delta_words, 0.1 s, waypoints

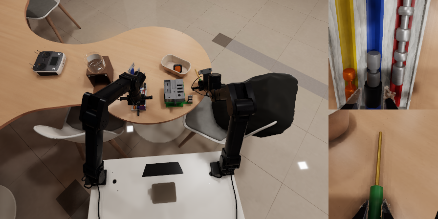R 220 912 670, -20 60 78, 97 0 25, 14. L -159 903 507, 0 100 5, 100 -1 2, 24. Camera 927, -1 88 47, 100 1 0

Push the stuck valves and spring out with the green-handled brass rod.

R up 23 near 1 tipaway 0 close 14 L up 18 near 1 tipaway 0 close 1
